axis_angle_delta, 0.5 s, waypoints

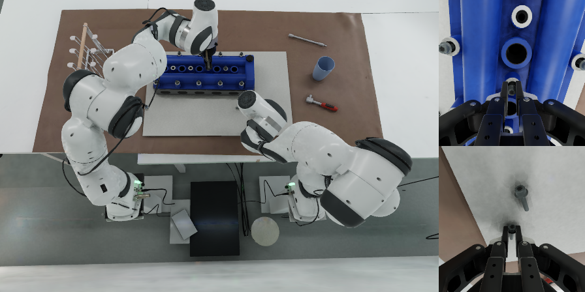R 254 -246 23, 7 -39 -92, 99 -7 10, 12. L 506 32 114, -1 0 -100, 99 11 -1, 12. Camera -181 -22 1149, 29 0 -96, 0 -100 0

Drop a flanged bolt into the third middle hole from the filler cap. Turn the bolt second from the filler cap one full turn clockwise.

right position: 0.0 0.0 1.5; gripper: 0.0
left position: 0.0 0.0 0.0; rotation: 0.00 0.00 -1.00 61.1; gripper: 0.0
